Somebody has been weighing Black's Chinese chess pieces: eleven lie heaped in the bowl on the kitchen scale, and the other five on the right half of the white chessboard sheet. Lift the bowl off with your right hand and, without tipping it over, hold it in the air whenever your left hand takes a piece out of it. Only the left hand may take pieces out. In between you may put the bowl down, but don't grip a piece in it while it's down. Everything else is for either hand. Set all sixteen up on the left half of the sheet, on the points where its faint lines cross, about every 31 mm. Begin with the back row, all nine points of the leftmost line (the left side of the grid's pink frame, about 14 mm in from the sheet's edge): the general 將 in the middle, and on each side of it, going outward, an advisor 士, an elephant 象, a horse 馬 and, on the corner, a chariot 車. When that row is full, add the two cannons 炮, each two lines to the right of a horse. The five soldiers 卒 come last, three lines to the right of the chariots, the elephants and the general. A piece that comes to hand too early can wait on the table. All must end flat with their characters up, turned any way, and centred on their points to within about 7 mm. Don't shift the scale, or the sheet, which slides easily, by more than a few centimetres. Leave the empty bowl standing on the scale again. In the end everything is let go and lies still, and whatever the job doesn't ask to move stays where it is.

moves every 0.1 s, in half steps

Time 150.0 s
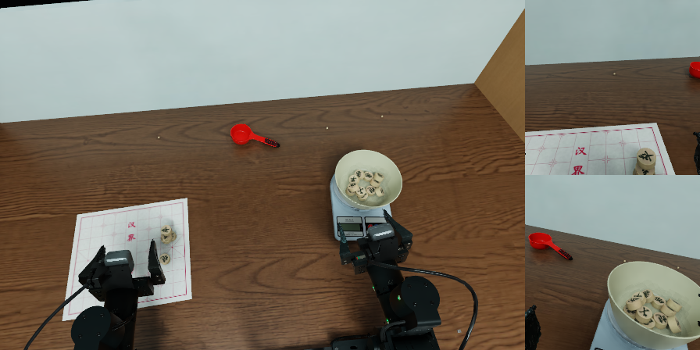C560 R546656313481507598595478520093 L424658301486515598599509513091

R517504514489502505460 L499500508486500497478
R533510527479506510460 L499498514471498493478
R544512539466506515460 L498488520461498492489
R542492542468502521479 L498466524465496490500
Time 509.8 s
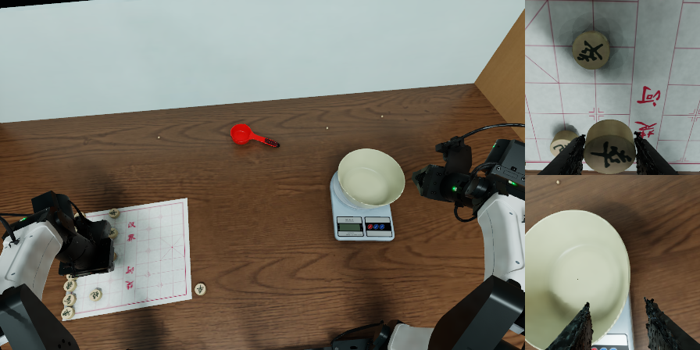C560 R584660340482573565596527496032 L400688296500600500599500515024

L489498465504508498500
L494506477504506498500
L499514486506506499500
L503518488506504499500
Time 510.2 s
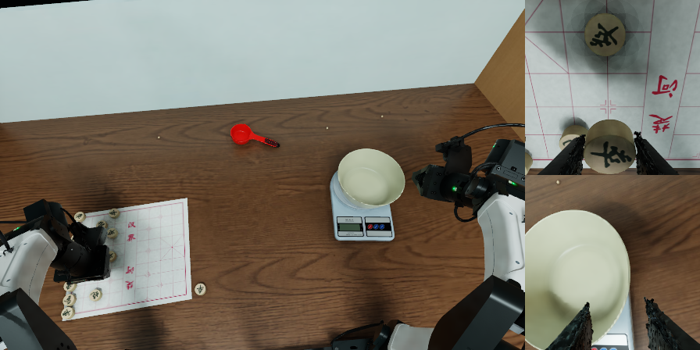C560 R584660340482573565596527496032 L398690293499600500599501513024

L505518488
L505516488
L505518488
L505520486
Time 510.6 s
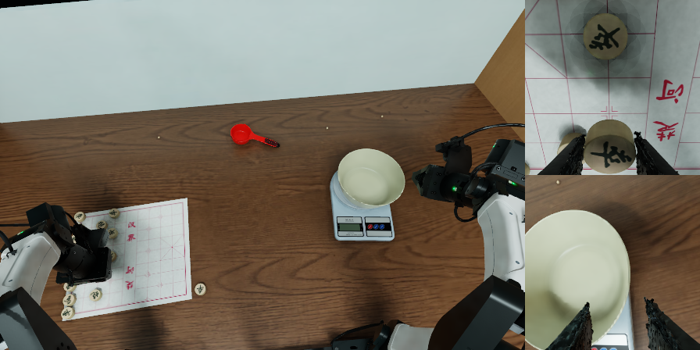C560 R584660340482573565596527496032 L398692293498600502599501512024

L505518486
L505514486
L505510486
L507510489
L507510489
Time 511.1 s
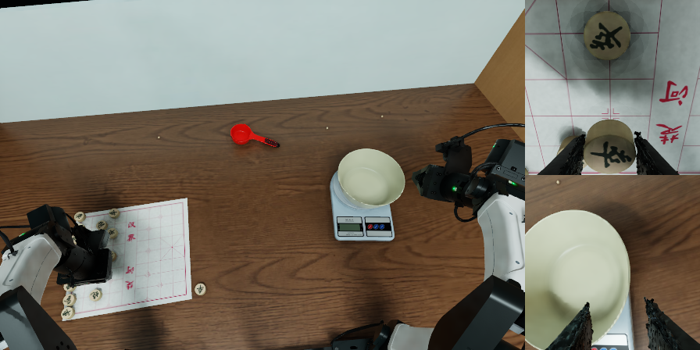C560 R584660340482573565596527496032 L397693293498600502599501512025

L507508489
L505504490
L504500496
hold
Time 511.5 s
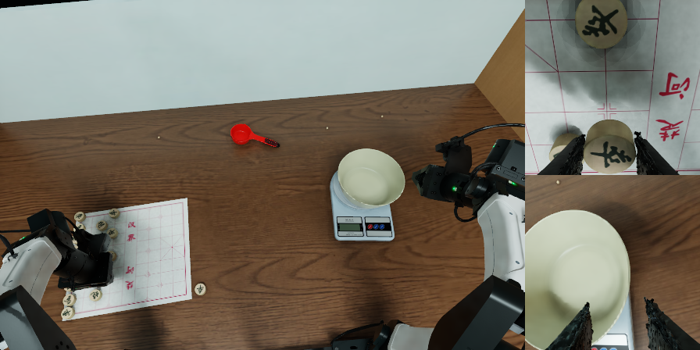C560 R584660340482573565596527496032 L398694291501600501599499512025

hold
L500496502
L498496502
L498496502
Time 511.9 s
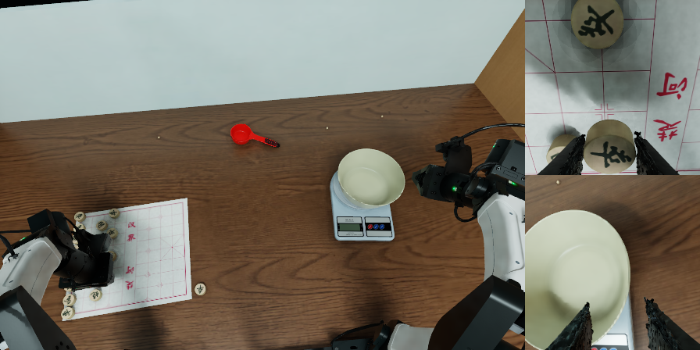C560 R584660340482573565596527496032 L398694291501600502599499512025

L498496502
hold
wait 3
L498510500496500500500
L496518500
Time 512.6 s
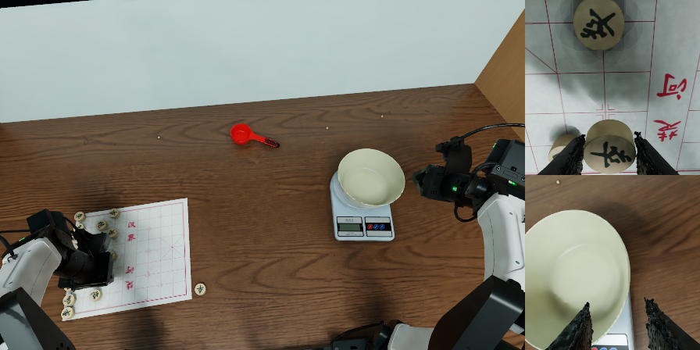C560 R584660340482573565596527496032 L398694292500600503599499512025

L494524497494500497500
L497526494490500495500
L501528492490500495500
L500526496492500495500
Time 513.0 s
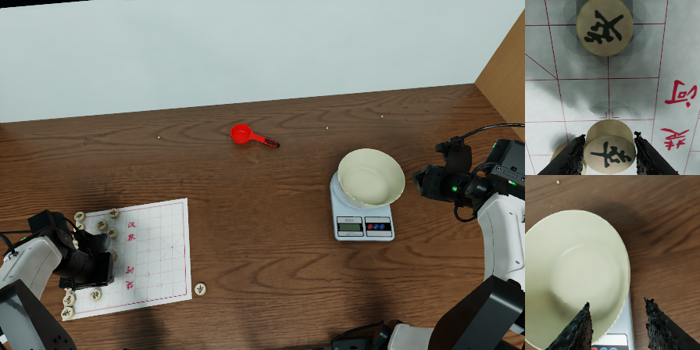C560 R584660340482573565596527496032 L397696292501600501599499512025

L500522496492500497500
L501524494490500495500
L500524496492500497500
L500520496492500497500
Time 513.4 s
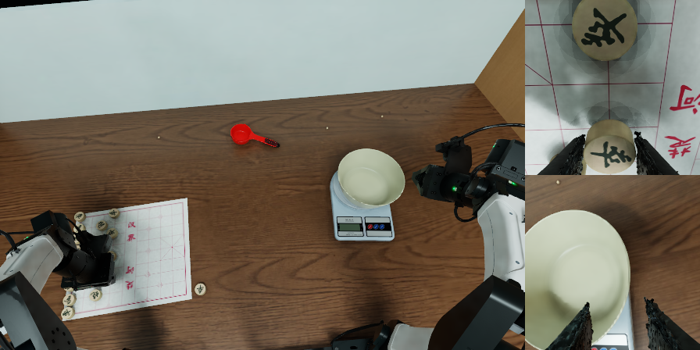C560 R584660340482573565596527496032 L397698292502600500599498512025

L500514496494500497500
L500512496494500497500
L500512496
L500512496
L500512496
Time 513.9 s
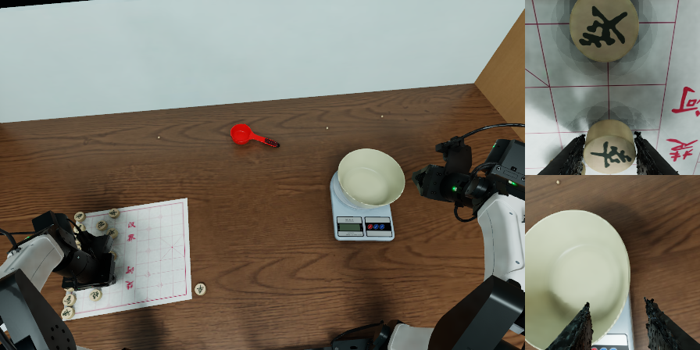C560 R584660340482573565596527496032 L398699292503600498599497512025

L500508498
hold
hold
hold
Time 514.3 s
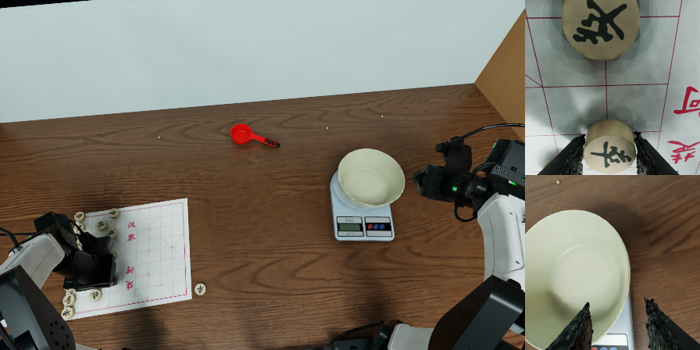C560 R584660340482573565596527496032 L398700291504600497599496512025

L496498502
L498498502
L498498502
L498498502
L498498502
L498498502
L498498502
L498498502500500500515
L498498502500500500515
L498498502500500500508
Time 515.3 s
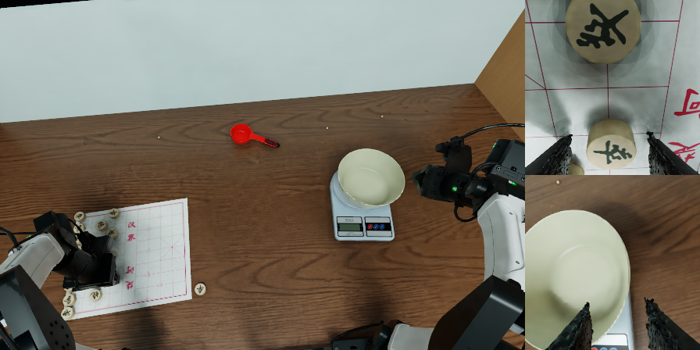C560 R584660340482573565596527496032 L398700292504600498599497512039

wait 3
L497482506508500505500
L493462509515500512500
L490442515522500516500
L490432515526500517500
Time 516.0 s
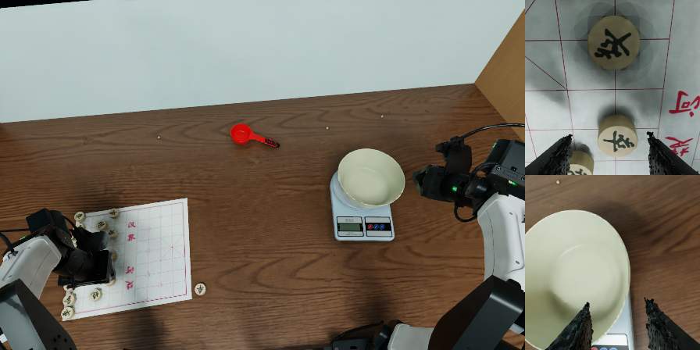C560 R584660340482573565596527496032 L396694294498600506599501512039

L514436501517500510500
L537440490506500505500
L566458487
L579470494502500500500
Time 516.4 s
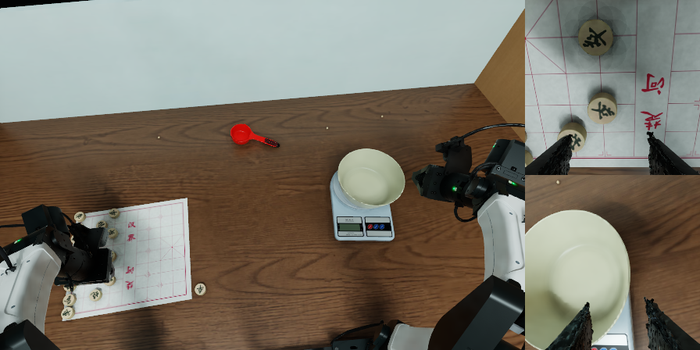C560 R584660340482573565596527496032 L401685294496599510599504510039

L587482491
L564498482496492498500
L567504477494490497500
L575504473492492497500
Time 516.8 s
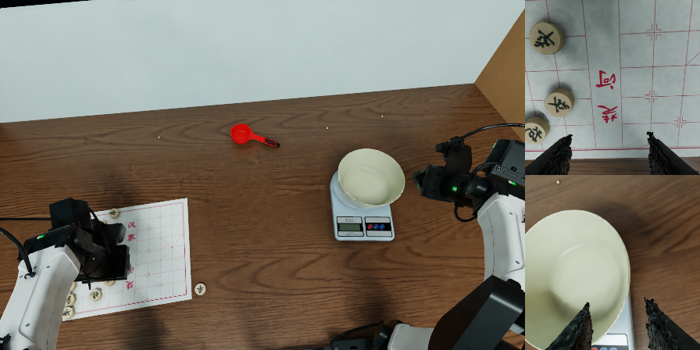C560 R584660340482573565596527496032 L412683294496599510600503508039

L592500469494494497500
L563500474496490500500
L561502474496488500500
L569504471494488499500
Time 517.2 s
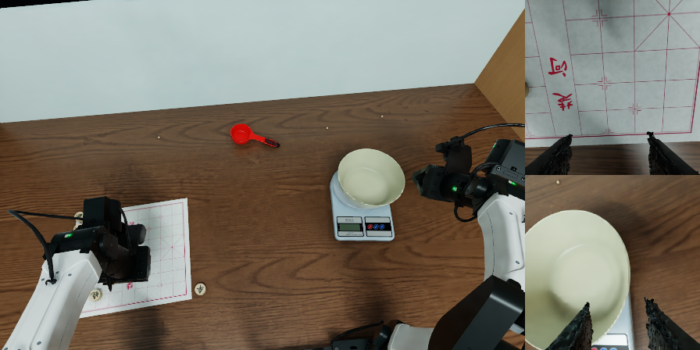C560 R584660340482573565596527496032 L424681293497600509600502507039

L586502468494490497500
L559502472494488497500
L557502474494488499500
L567500473494490499500
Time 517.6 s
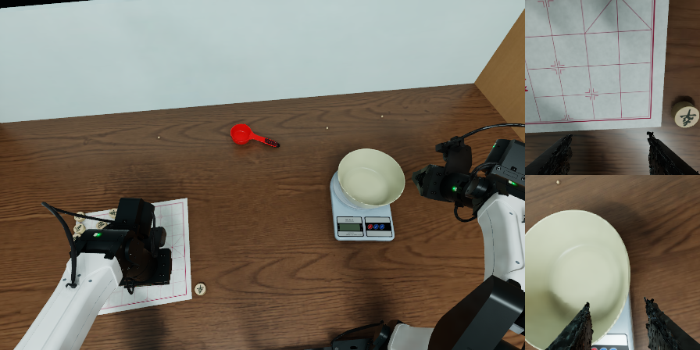C560 R584660340482573565596527496032 L436681290499600506600501507039

L581496474496492500500
L556496484498488500500
L549498489500486500500
L549502491500488500500
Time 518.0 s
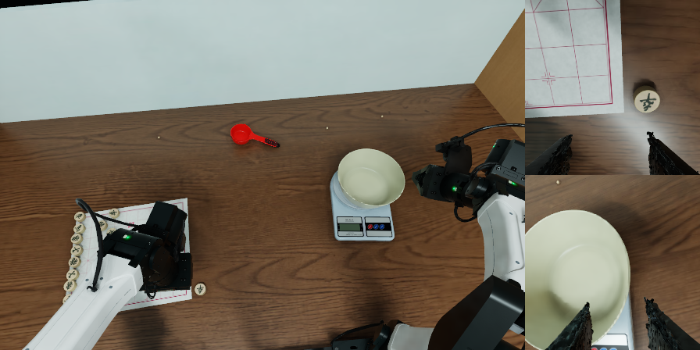C560 R584660340482573565596527496032 L446681287499600504600500507039

L551506491498490500500
L543504492498490500500
L528500497500490500500
L516508500502492498500
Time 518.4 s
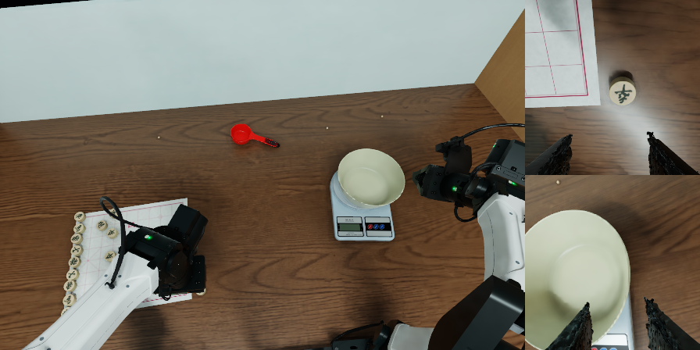C560 R584660340482573565596527496032 L452682286499600502600501509039

L510514501502494498500
L506520497
L503526488
L502530484
